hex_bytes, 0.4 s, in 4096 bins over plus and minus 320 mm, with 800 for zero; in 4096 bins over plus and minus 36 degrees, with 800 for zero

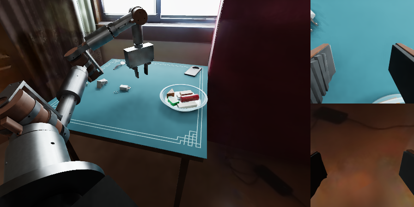R 728 803 60, 48 69 54, 77 -3 -64, 72. L -78 347 747, 2 100 6, 82 -6 57, 48. Base. Head 41 37. Camera 439, -1 59 80, 100 1 0

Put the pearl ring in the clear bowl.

800800800800800800004CCA3C881686E7FD59F556800800804800800
